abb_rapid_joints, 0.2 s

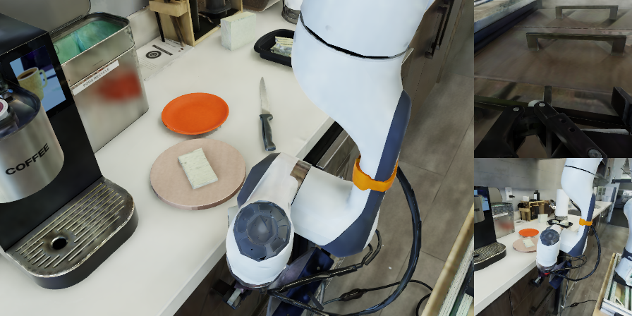R joints 46 30 -9 -137 -63 160 97, 379 250 64, 26 -26 -93, 3 96 -26, 66. Camera 108 590 790, 47 -56 -68, -79 -61 -5
MoveAbsJ [45.7,30.0,-9.3,-136.7,-62.9,159.8,97.4], vmax, fine, tool0;
g_MoveTo 65.7;

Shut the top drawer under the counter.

MoveAbsJ [44.9,30.0,-8.5,-136.1,-62.6,158.8,96.5], vmax, fine, tool0;
